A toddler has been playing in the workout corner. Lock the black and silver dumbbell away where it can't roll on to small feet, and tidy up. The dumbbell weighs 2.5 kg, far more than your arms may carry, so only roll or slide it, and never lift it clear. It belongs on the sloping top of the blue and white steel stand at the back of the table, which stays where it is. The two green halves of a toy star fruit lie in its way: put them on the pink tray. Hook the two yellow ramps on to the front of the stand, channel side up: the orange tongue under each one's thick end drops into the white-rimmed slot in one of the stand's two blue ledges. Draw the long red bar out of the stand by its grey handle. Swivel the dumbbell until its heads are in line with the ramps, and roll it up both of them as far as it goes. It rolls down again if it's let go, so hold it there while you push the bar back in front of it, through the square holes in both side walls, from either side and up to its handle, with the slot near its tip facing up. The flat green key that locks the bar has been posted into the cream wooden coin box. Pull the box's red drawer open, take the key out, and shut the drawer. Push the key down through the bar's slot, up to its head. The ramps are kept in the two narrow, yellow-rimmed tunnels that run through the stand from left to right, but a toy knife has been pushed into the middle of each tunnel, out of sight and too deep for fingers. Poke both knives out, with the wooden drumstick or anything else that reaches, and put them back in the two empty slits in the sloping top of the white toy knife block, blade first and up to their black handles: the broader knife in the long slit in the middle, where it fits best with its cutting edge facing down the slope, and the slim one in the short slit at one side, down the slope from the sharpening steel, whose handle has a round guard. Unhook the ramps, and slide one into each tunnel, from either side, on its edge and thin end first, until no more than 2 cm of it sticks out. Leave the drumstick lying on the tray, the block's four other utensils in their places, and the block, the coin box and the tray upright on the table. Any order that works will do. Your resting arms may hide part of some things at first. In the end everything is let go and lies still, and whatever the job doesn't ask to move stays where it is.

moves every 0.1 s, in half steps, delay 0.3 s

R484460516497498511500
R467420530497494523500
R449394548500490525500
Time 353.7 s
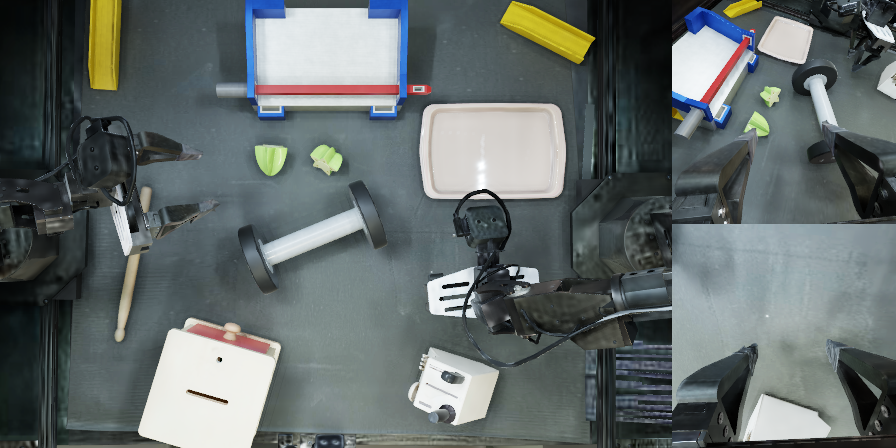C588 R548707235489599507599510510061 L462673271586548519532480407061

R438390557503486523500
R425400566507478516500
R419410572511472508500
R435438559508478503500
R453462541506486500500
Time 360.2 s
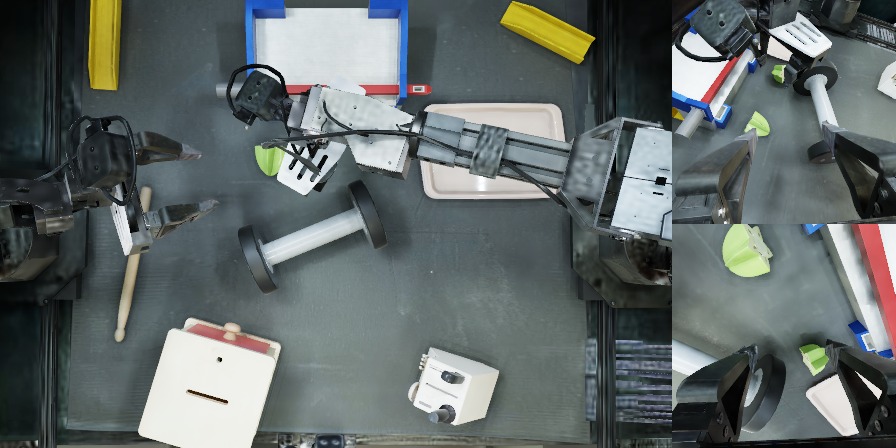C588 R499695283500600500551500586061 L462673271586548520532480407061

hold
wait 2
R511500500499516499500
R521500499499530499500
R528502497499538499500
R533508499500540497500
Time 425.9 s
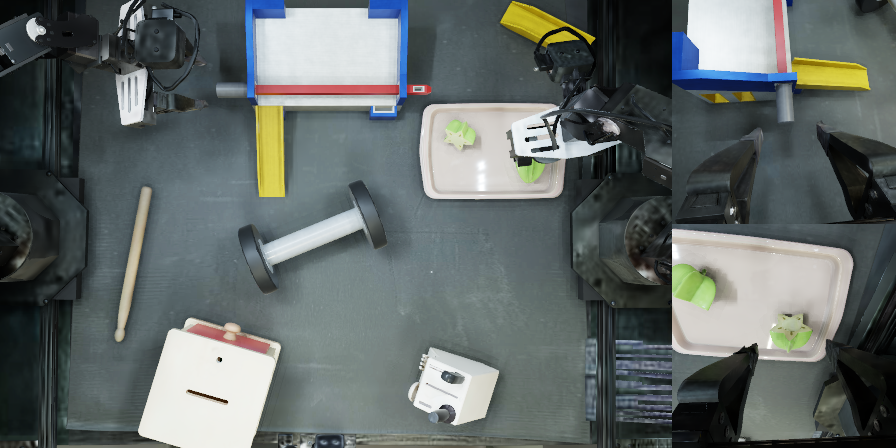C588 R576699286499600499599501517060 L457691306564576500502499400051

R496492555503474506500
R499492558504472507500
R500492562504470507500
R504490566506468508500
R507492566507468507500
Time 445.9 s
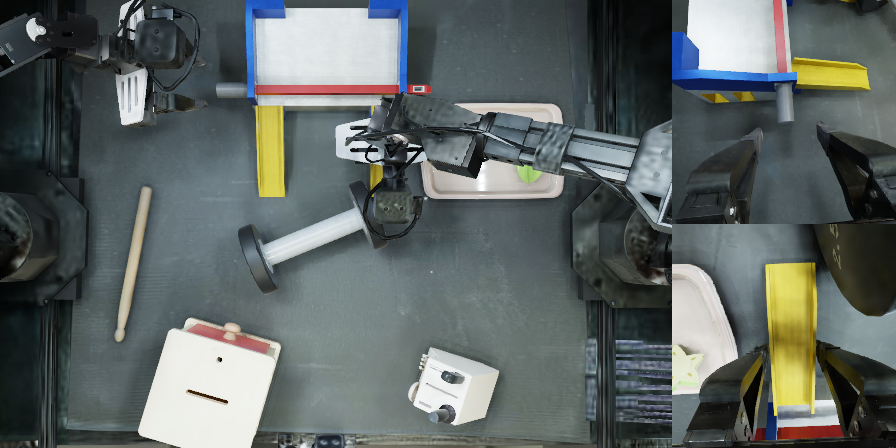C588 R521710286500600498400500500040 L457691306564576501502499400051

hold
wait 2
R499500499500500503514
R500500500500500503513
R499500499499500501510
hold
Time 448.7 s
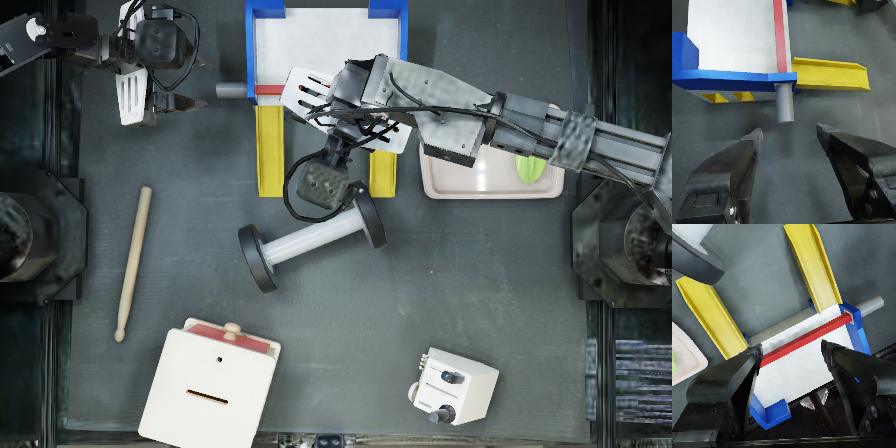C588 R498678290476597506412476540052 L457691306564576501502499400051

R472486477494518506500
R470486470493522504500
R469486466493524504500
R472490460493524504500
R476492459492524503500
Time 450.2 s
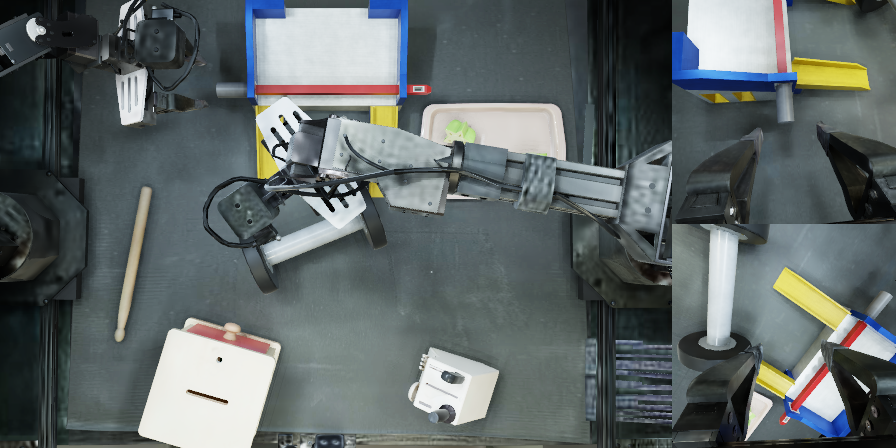C588 R491676274479598503444485581052 L457691306564576501502499400051

R507516470497508494500
R511518472497510494500
R513522467497510492500
R514520466499508493500
R514518466499508493500
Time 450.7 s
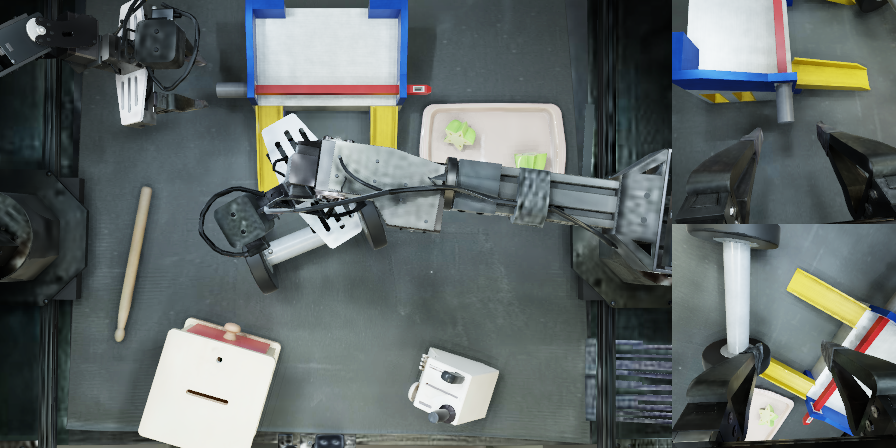C588 R493679269483599502452490587052 L457691306564576501502499400051

R514518469499508493500
R510512473497506494500
R511512477499504496500
R511510480499504496500
R511510480500502494500
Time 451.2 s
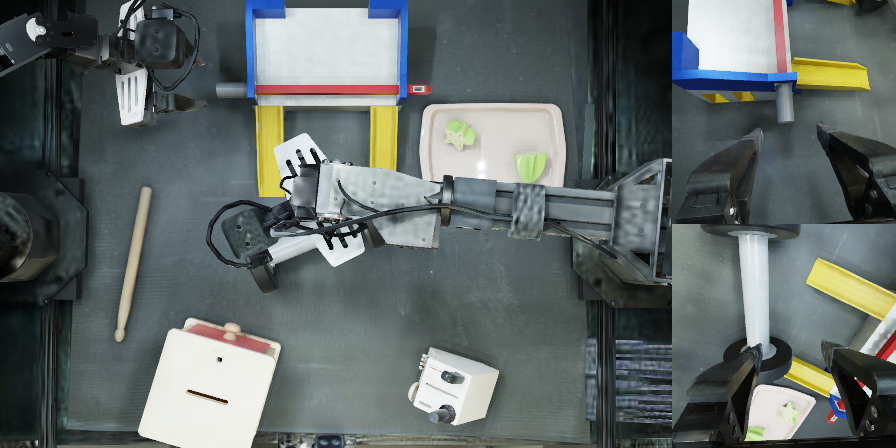C588 R496683264489599501457495590052 L457691306564576501502499400051

R510508479
R507508482500502497500
R508508483
R506506483500502497500
R504502484
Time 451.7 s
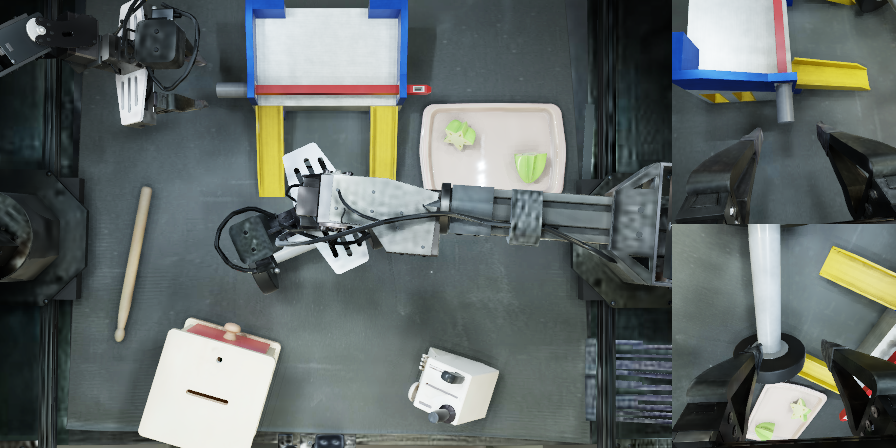C588 R499686261494600500459497591052 L457691306564576501502499400051

R504500484
R504502484501500499500
R504500484
R503500486500500500500
R504500484500502500500
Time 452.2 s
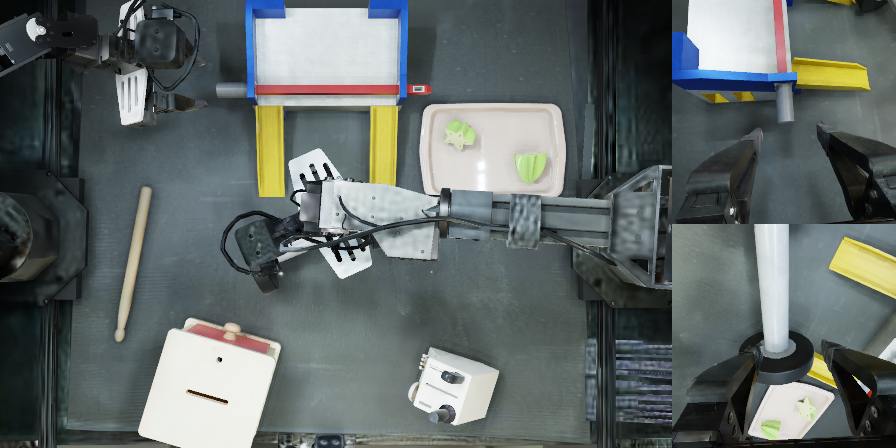C588 R501688260497600500461499592052 L457691306564576501502499400051

R503498486
R503498486500502500500
R501496484
R503498483500500500500
R503498483
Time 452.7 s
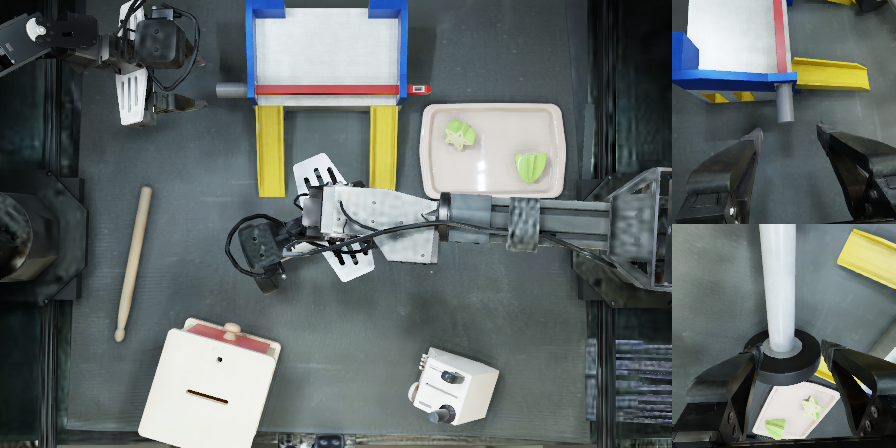C588 R503689259499600500462500592052 L457691306564576501502499400051

R503496486500500500500
R500494489
R499492487
R497494489
R497494489
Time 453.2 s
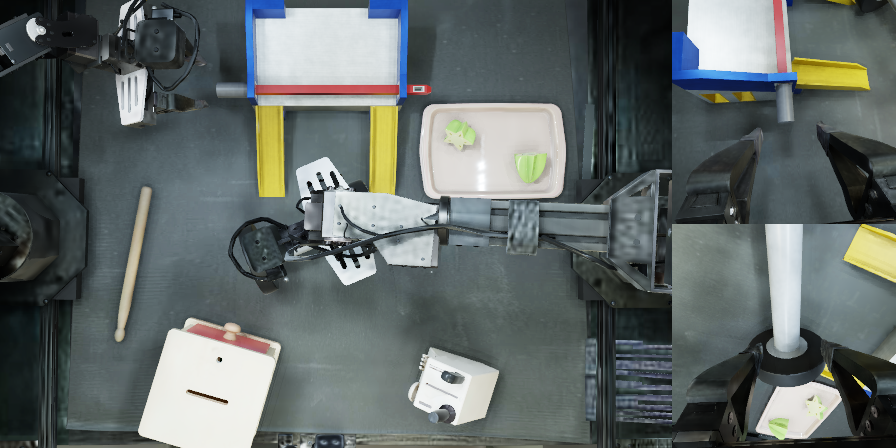C588 R504690258501600500462501593052 L457691306564576501502499400051

R497492489
R496492490
R497492497
R499496499
hold
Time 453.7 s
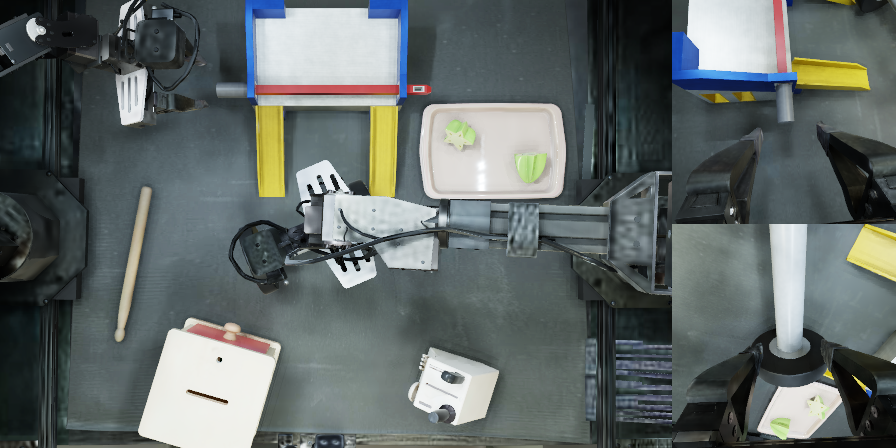C588 R504690257501600500462501593052 L457691306564576501502499400051

hold
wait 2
R499512501
R500522500
R499530501
R500530503
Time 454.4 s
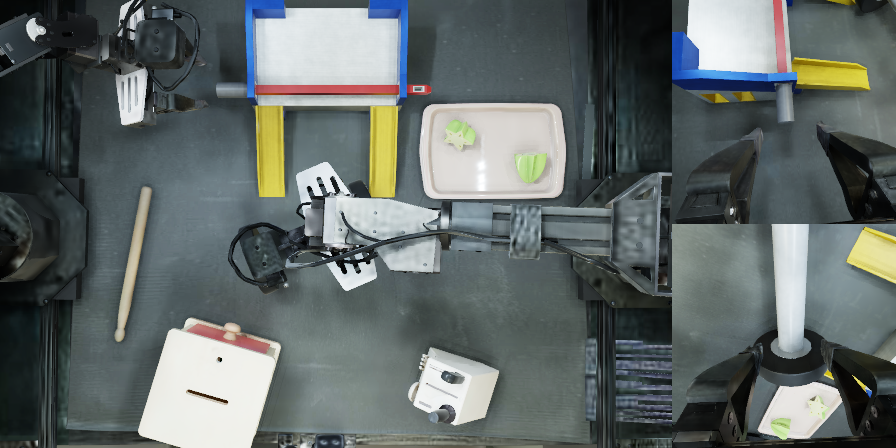C588 R504690257500600500462500593052 L457691306564576501502499400051

R504534501
R504538501
R504538504
R503536503
R503534503
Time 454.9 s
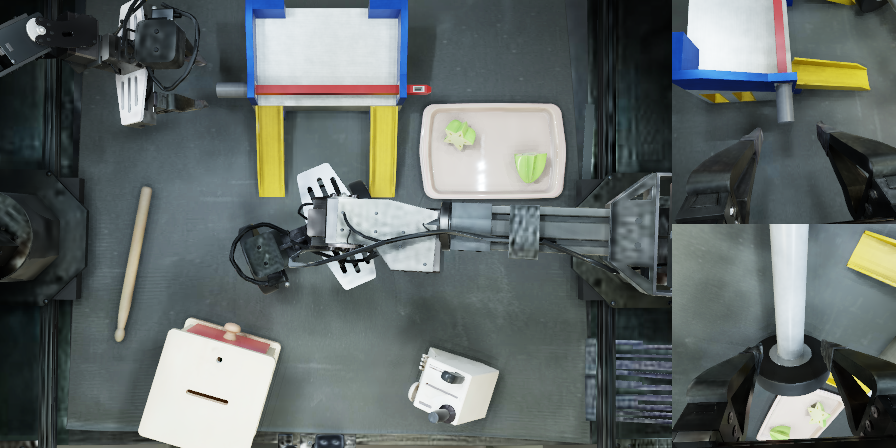C588 R503693257498600500462499593052 L457691306564576501502499400051

R503532503
R504528501
R504528504
R504528501
R504528504
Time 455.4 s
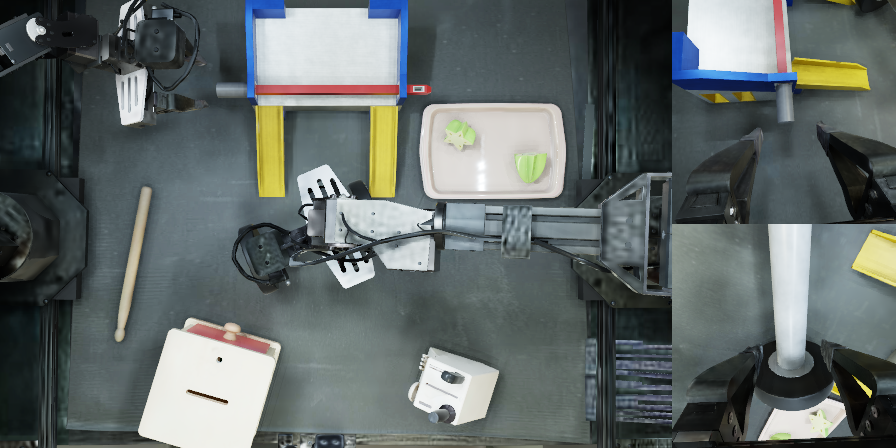C588 R503697257498600500462499593052 L457691306564576501502499400051

R504526501
R504526501
R504528504
R504528504
R506528503
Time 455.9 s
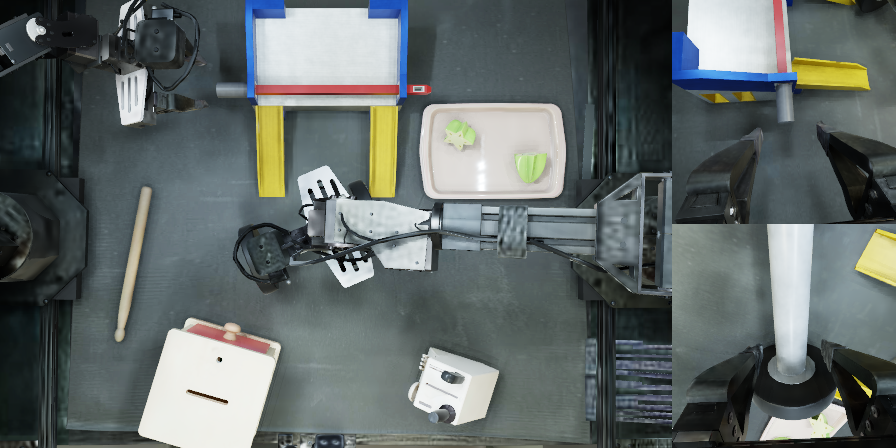C588 R503699257498600500462499593052 L457691306564576501502499400051

R506528503
R504526501
R506526503
R504524504
R503522503
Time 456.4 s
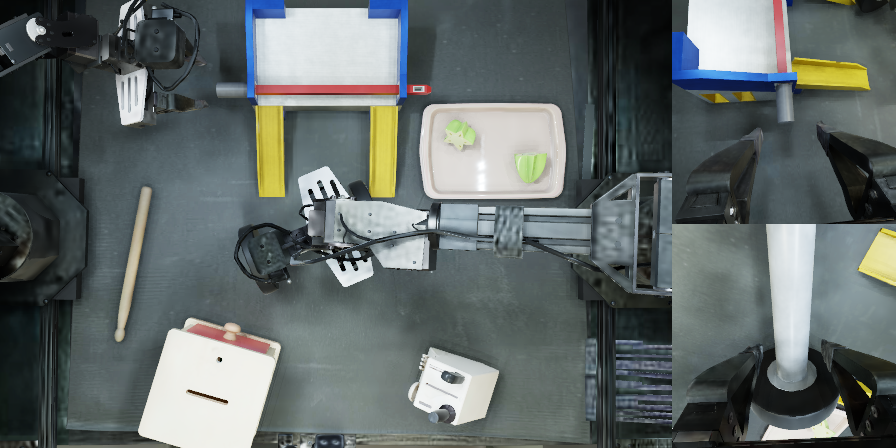C588 R503701257498600500462499593052 L457691306564576501502499400051

R506518503
R506516503
R504516504
R503514503
R503512503
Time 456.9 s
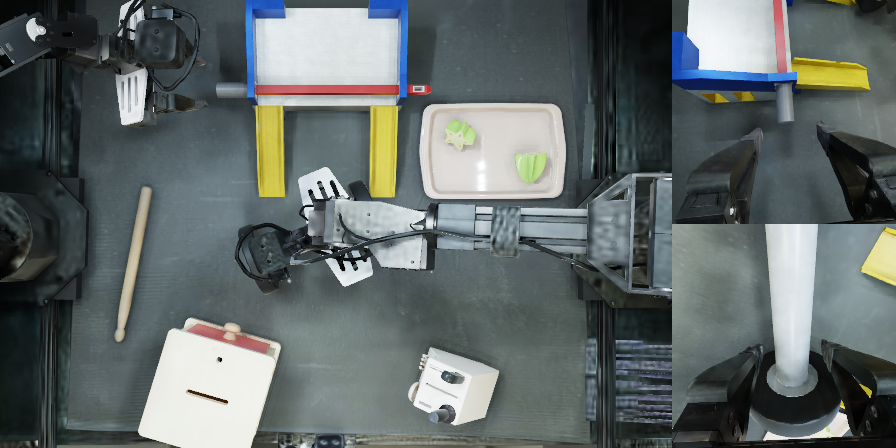C588 R503702257498600500462500593052 L457691306564576501502499400051

R501508501
R500502503
hold
hold
hold
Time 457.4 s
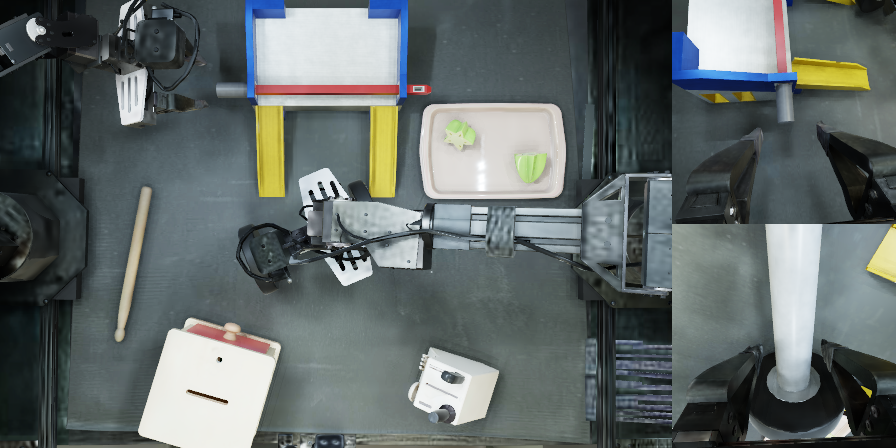C588 R504704257500600500462500593052 L457691306564576501502499400051

R501500501500502500460
R499500501500500500460
R499498501500500500462
R500500500500502500469
R501500499500502500469
R500500500500500500469
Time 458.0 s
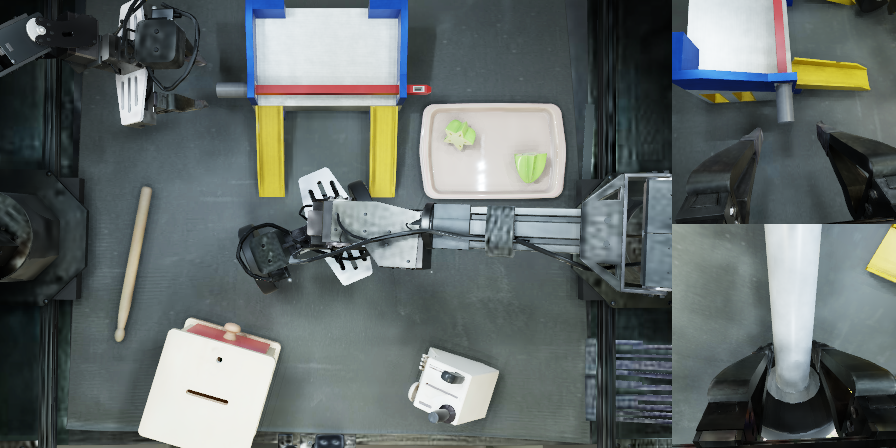C588 R503704257499600500462500593032 L457691306564576501502499400051

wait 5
R506502492500506500490
R511502486500512500490
R516504479501520499490
R518502473499526499490
R518502467497526497490
R521502462496526499490
R523500455494524497490
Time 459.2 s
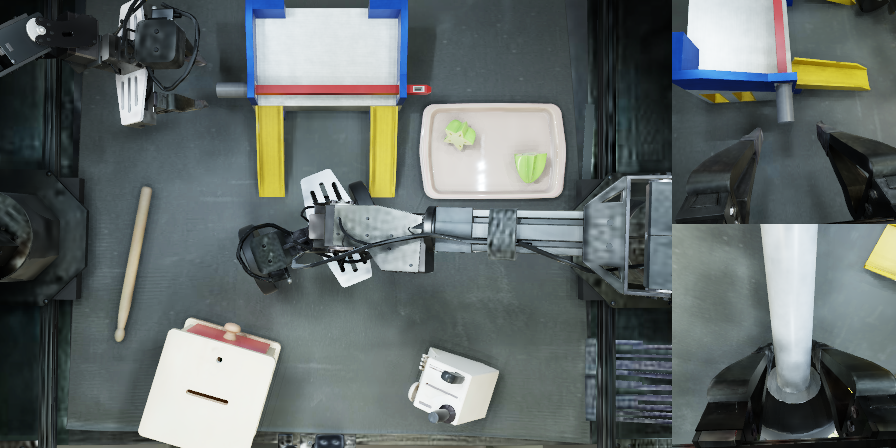C588 R504704257498600502467498594033 L457691306564576501502499400051

R524500451494524497490
R527502448494524494490
R526502446496524496490
R527502442493522496490
R527502439493522496490
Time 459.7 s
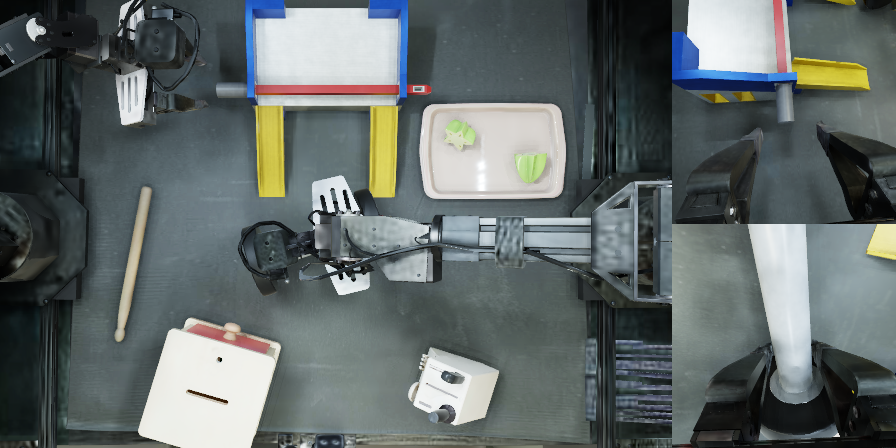C588 R505705254497600503482497598034 L457691306564576501502499400051

R524500445493516496490
R524502445493514496490
R524500442493514496490
R526500441492514494490
R527500442492514494490
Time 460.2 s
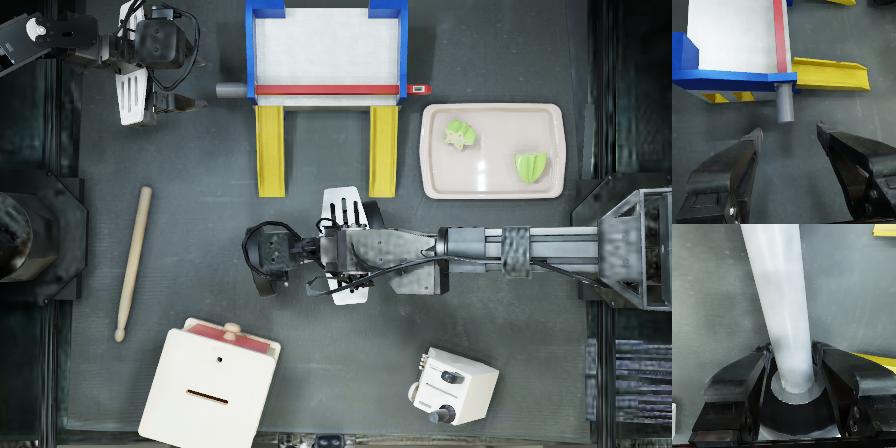C588 R506705251497600503493497600035 L457691306564576501502499400051

R527500442492514494490
R528500441493514496490
R527500442493510496490
R525500449494506494490
R527502456493502493490
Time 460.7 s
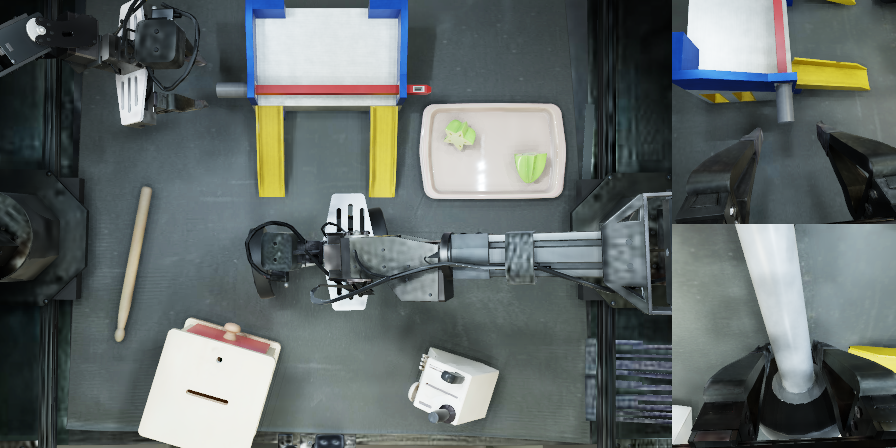C588 R507705248497600503503497600036 L457691306564576501502499400051

R530500459493500493490
R531502460493500493490
R533502465494500494490
R530502467494500494490
R531502469494498492490
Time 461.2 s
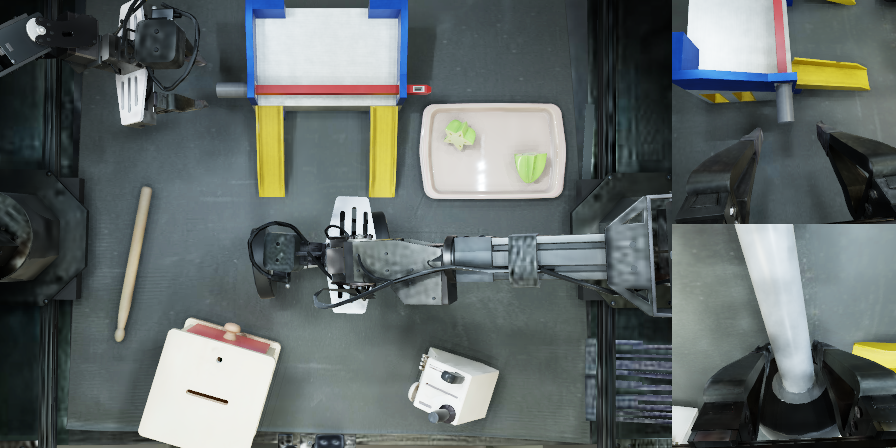C588 R508705248496600502505498600036 L457691306564576501502499400051

R531502475494498492490
R533504476494498492490
R531502480496498493490
R530502484496496493490
R530502484497498492490
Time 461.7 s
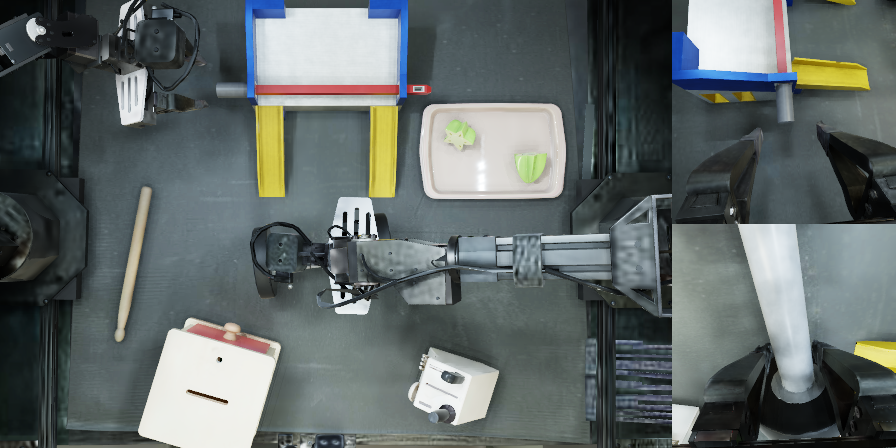C588 R508705247496600502504499600035 L457691306564576501502499400051

R530502484497498492490
R528502483497498492490
R530502484497500492490
R530502484497500492490
R530502484497500492490
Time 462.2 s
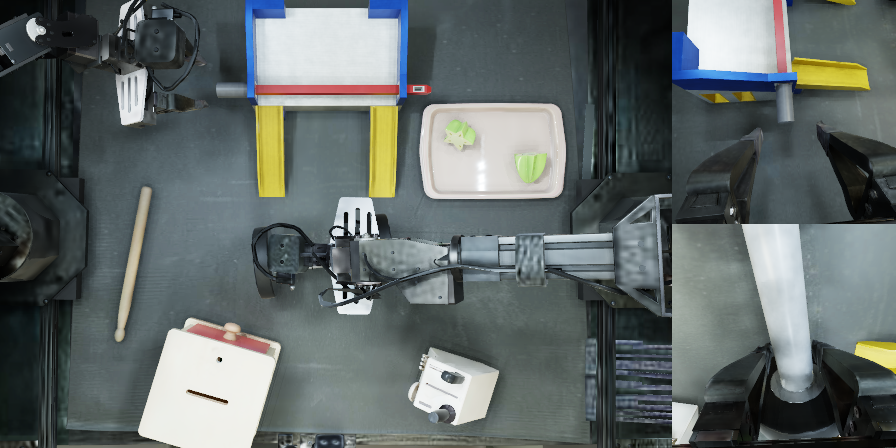C588 R509705247495600501503499600035 L457691306564576501502499400051

R530502484497500492490
R528502486497500492490
R530502484497500492490
R528502486497500492490
R527502487497500492490
R521502487497500492490
R518502490497498492490
R517502492497498492490
R516502493497498492490
R511502494497500492490
R508500494499500493490
R506502497499500493490
R503502500499500493490
hold
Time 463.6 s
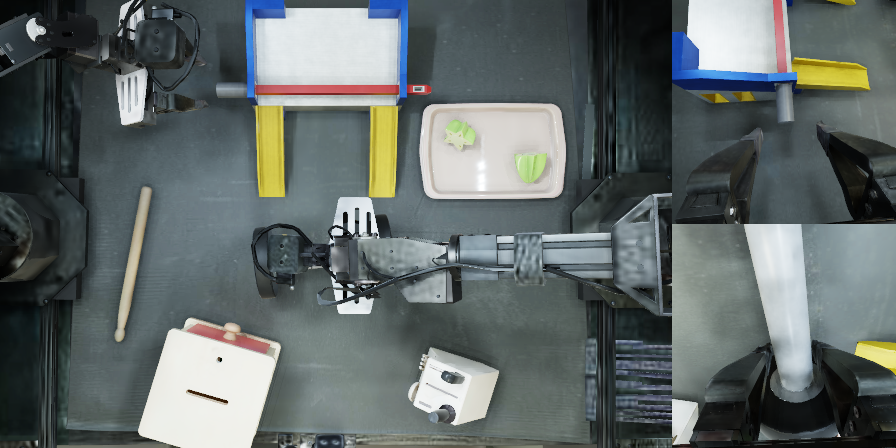C588 R509705247497600500502500600034 L457691306564576501502499400051

hold
hold
R504502499
hold
hold
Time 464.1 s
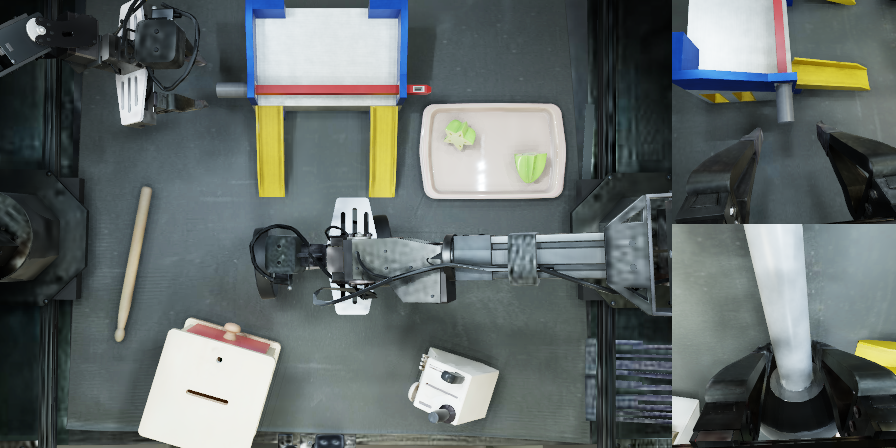C588 R509705247499600500502500600034 L457691306564576501502499400051

hold
R504500499500506500490
R508500500500514500490
R508500500500516500490
R511502500500522500490
R514502500499528499490
R514500497499528499490
R516502499499528499490
R516500499499526499490
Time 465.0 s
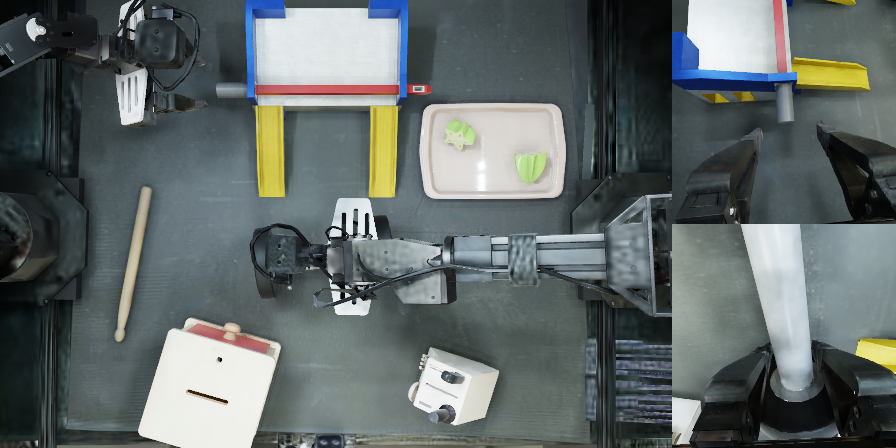C588 R509705247499600501506499600035 L457691306564576501502499400051

R516500499499526499490
R516500499499522499490
R516500499499516499490
R514500500497514497490
R514498500497514497490
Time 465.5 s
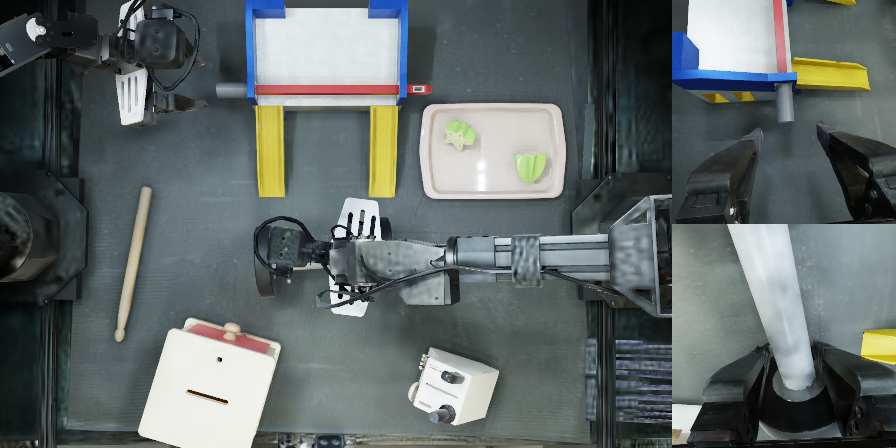C588 R510705246498600501516499599037 L457691306564576501502499400051

R514498500497514497490
R514500500497512497490
R514500497497512497490
R516500499497514497490
R514500500497514497490
R516500499497512497490
R514500500497514497490
R518500499497516497490
R520498497497518497490
R520500497497518497490
R523498497497518497490
R525500497499518496490
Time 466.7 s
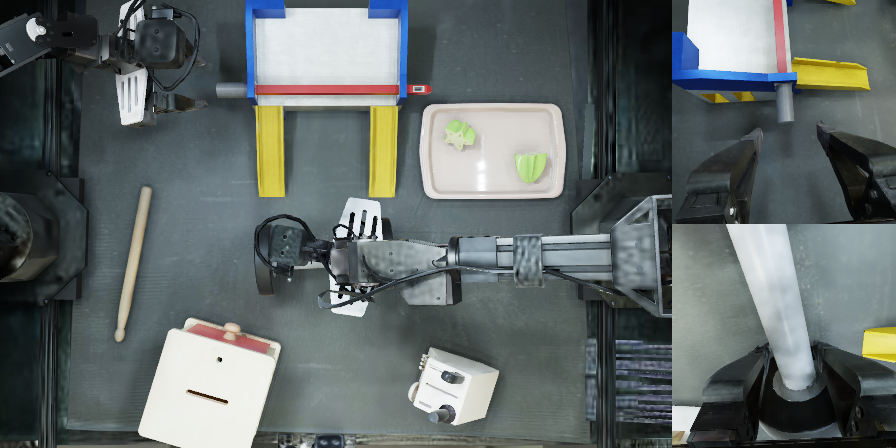C588 R510705246498600501518500598037 L457691306564576501502499400051

R525500497499516496490
R523498497499512496490
R521500499499508496490
R521500499499508496490
R521500499499508496490
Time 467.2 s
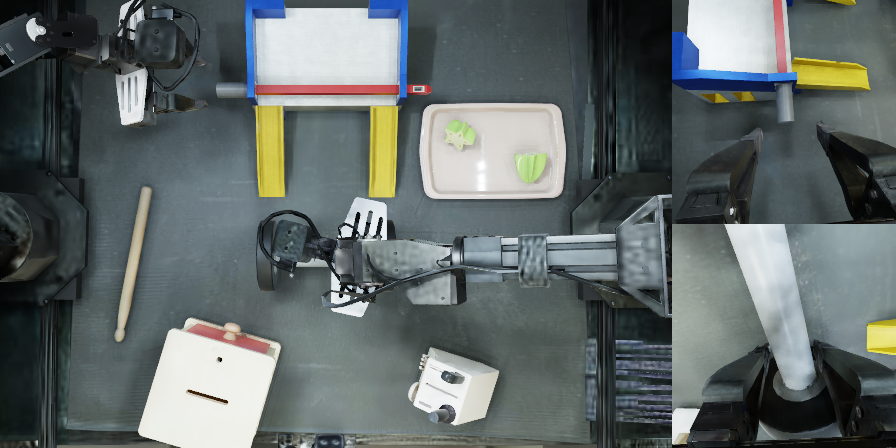C588 R510705246497600500523500597037 L457691306564576501502499400051

R521500499500508494490
R521500499500508494490
R521500499499508496490
R521500499499508496490
R517498497500502494490
R514498497499496493490
R510498499500492494490
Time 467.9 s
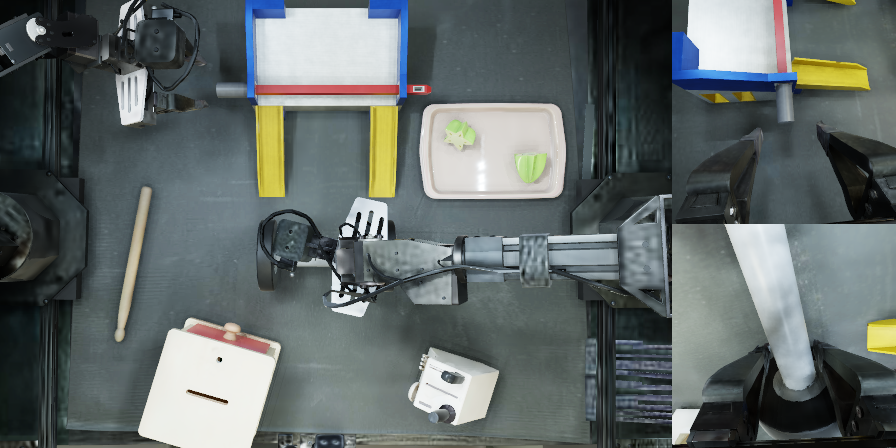C588 R510705246496600500523501597037 L457691306564576501502499400051

R508500500500488494490
R506500500500486494490
R501498501501486496490
R496498501501486499516
R493498501500486500516
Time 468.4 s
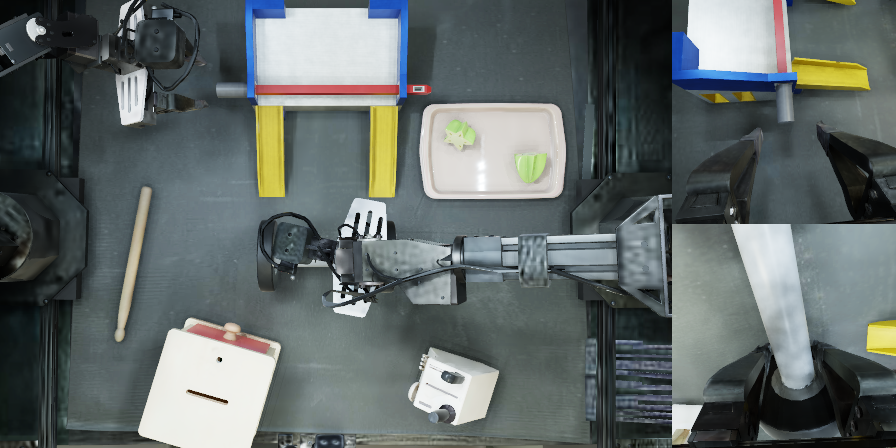C588 R511705246499600499518501598035 L457691306564576501502499400051

R493498501501490501514
R492496503
R490496504
R490494501
R490496501
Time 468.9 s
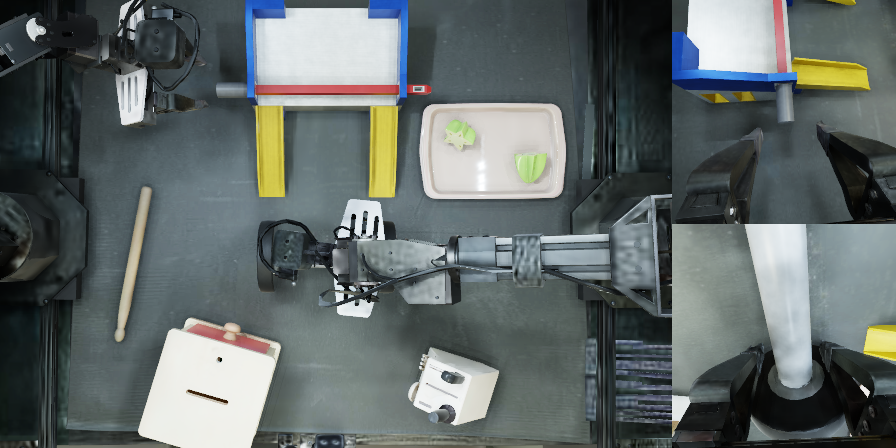C588 R512705246502600499511501599049 L457691306564576501502499400051

R490496501
R496498501
hold
hold
hold
hold
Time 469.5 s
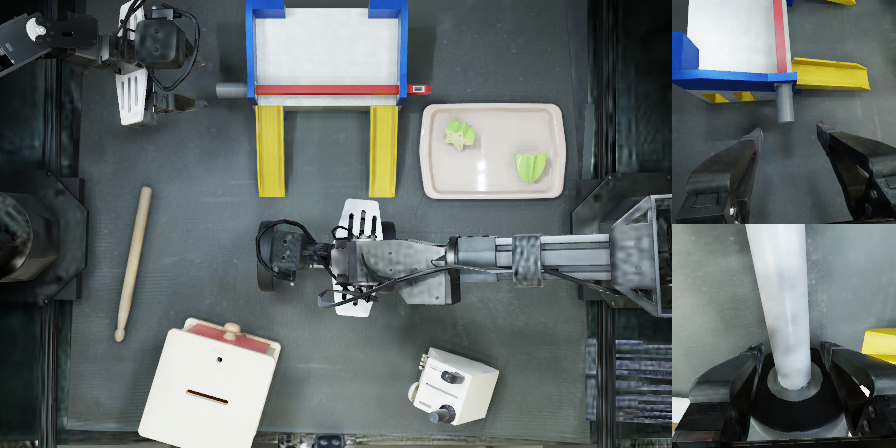C588 R511705246500600500510500599049 L457691306564576501502499400051

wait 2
R493464501
R487430499
R483420497514498508500
R482426496527498518500
R486450489535494524500
R487468487538492527500
R494484492537490528500
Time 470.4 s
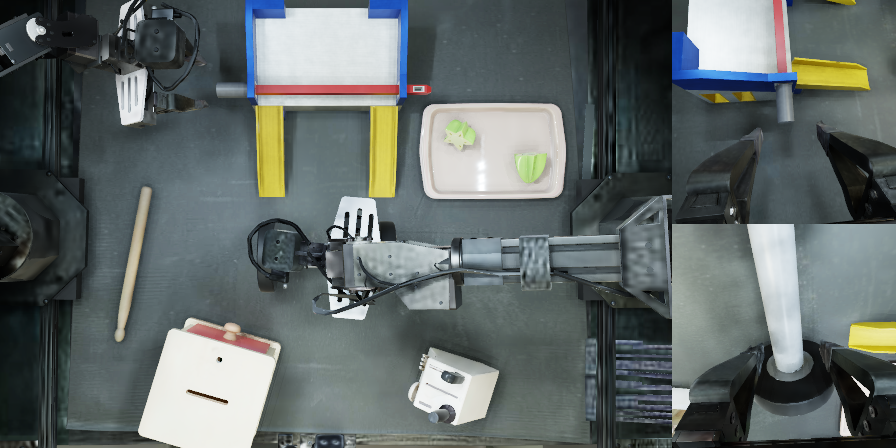C588 R508695247497600507511493599049 L457691306564576501502499400051

R497490494535488527500
R497492497524490518500
R497494497521490518500
R499494499524488524500
R500494497517490520500
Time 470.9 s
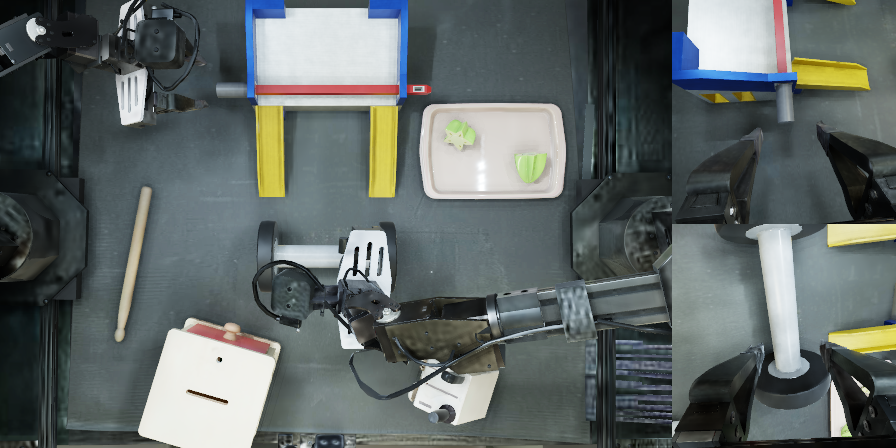C588 R506691244477592531507470595049 L457691306564576501502499400051

R497492492516486521500
R499494496518484524500
R499494496516486521500
R499496490513482518500
R497496492510482521500
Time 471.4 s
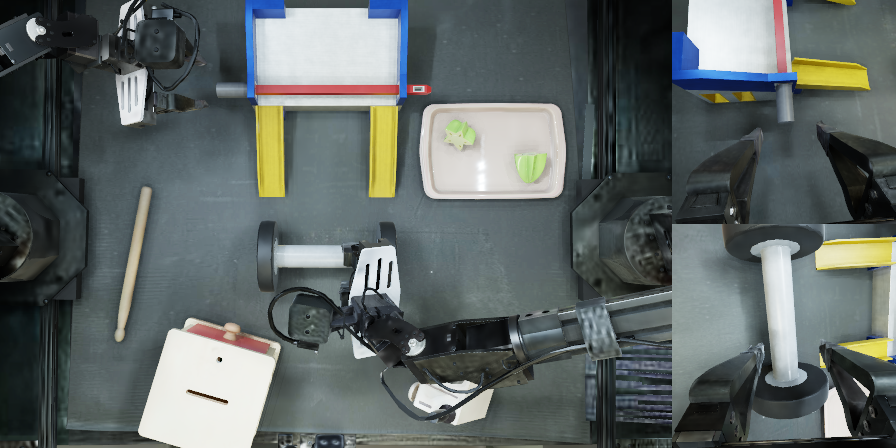C588 R505691244460583540506458591049 L457691306564576501502499400051

R497496492511482523500
R500498492507486516500
R503496497504492507500
R504498499
R504498501
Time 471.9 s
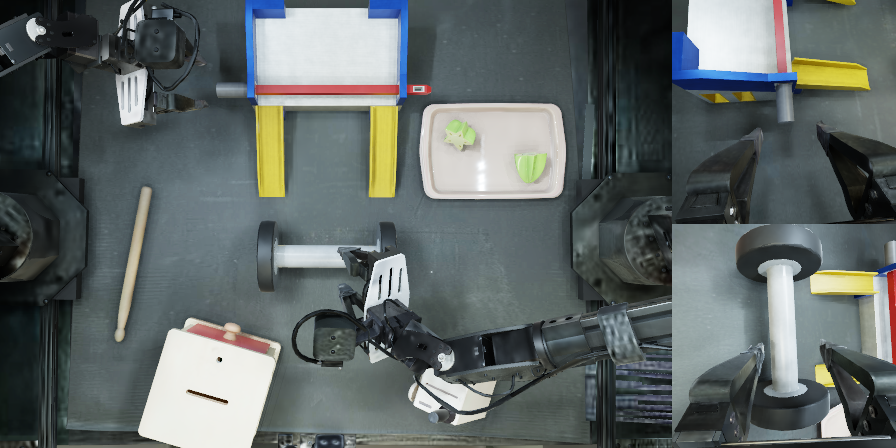C588 R503690242444572540501452588049 L457691306564576501502499400051

R506502503
R506500503
R506500500
hold
hold
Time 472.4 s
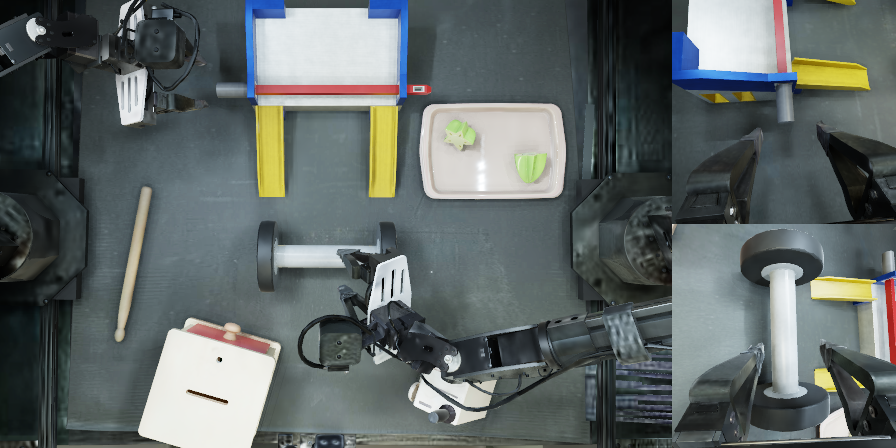C588 R504690242443572540500452587049 L457691306564576501502499400051

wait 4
L514516500500500500494
L527528501500500500494
L531534500
L523520500
L520512503
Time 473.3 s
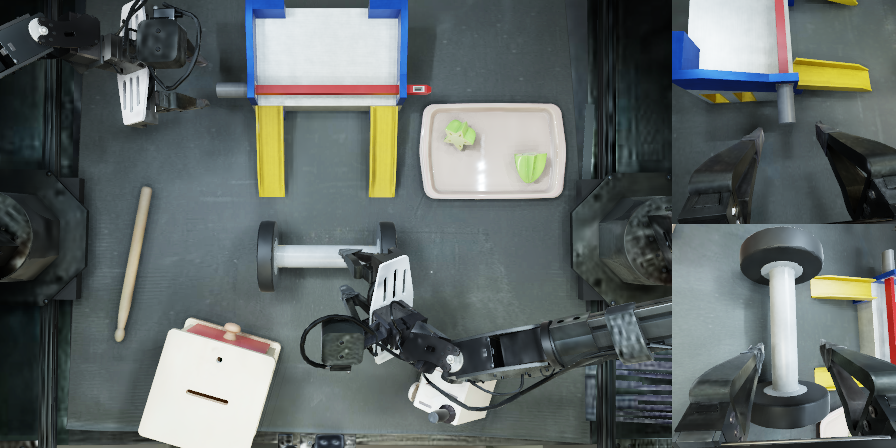C588 R504690242443572540500452587049 L458693306564576501502499400046

L521512504
L523514503500502497500
L521510501
L518508504
L518508504
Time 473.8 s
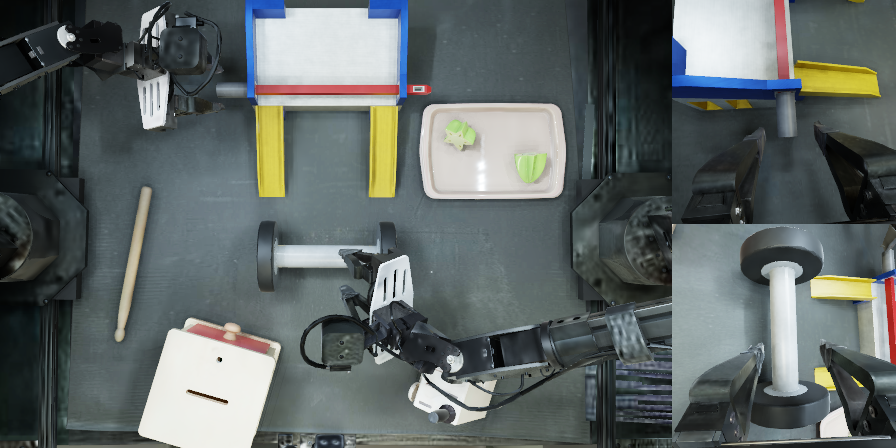C588 R504690242443572540500452587049 L462697306564577500502498400046

L518508501
L516506501
L513502501
L508498503
L506496503
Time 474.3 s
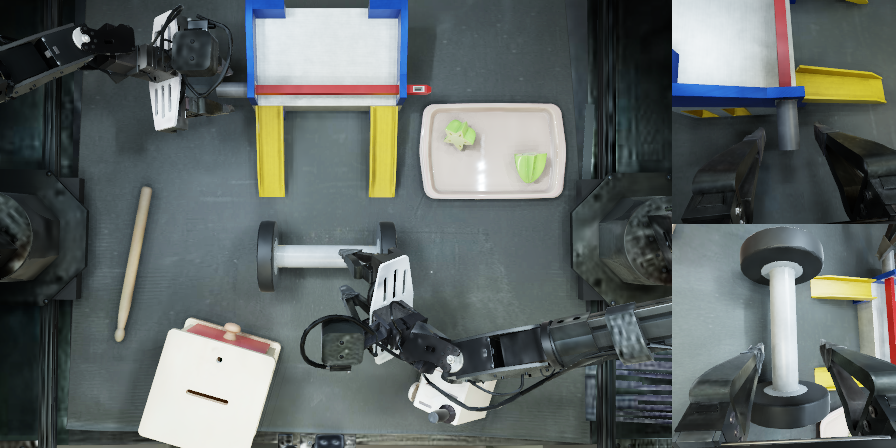C588 R504690242443572540500452587049 L465700306565576500502497400046

L506496503
L507496501
L504498501
hold
hold
hold
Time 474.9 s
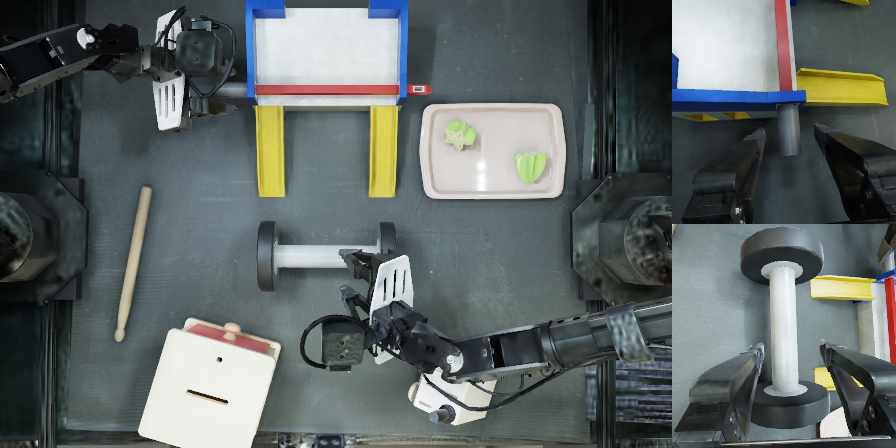C588 R504690242443572540500452587049 L466700306565576500502498400046

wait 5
L500500500500500500460
L500500500501500499460
L500500500500500500468
L499502499500500500481
L499502499500498500481
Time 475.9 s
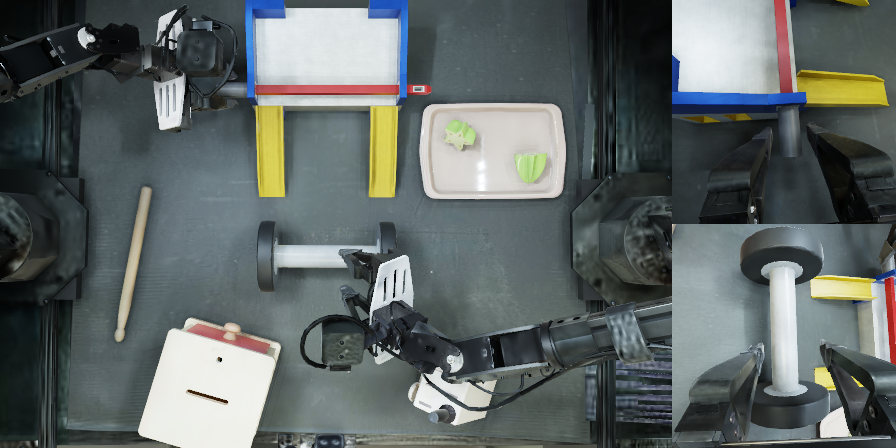C588 R504690242443572540500452587049 L466700306565576500501499400020

L500500500500498500481
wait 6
L499500499500500500514
L499500499500500500511
L499500499500500500509
hold
hold
hold
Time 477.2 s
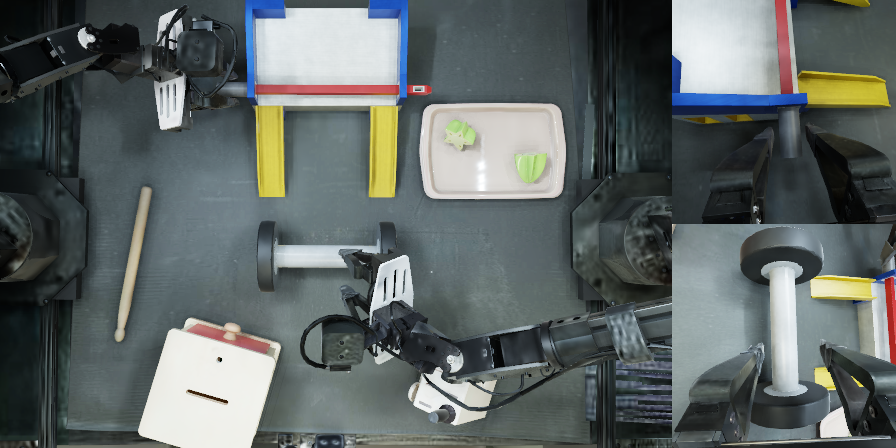C588 R504690242443572540500452587049 L466700307565576500502499400030

L497506497
L496510499500498503500
L494512497
L496508499
L497504497
L497506497
L499506499
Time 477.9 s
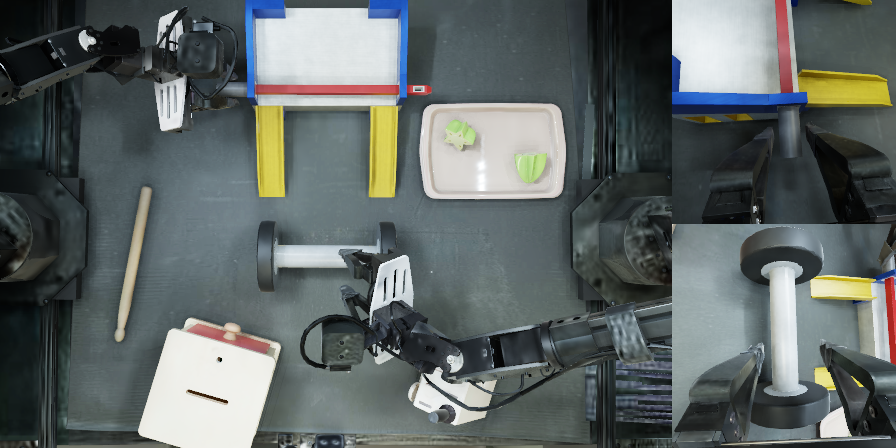C588 R504690242443572540500452587049 L466700306565576501502500400030

L499504499
L497504500
L497506497
hold
hold
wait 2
